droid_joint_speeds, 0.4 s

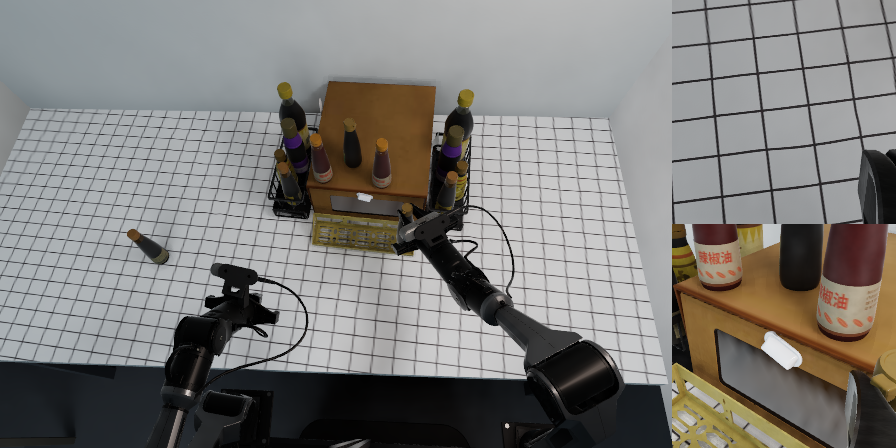R joints 33 102 -53 -4 -32 6, 427 -27 189, 81 54 -24, 55 -84 -2, 23. L joints -7 50 -37 -5 50 7, 214 273 179, 52 -8 -85, -15 -99 0, 0. Camera -6 2 1029, 42 13 -90, 11 -99 -10

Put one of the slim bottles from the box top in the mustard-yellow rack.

[0.01, 0.09, 0.05, 0.07, -0.13, -0.06, 1.00, 0.00, 0.00, 0.00, 0.00, 0.00, 0.00, 1.00]
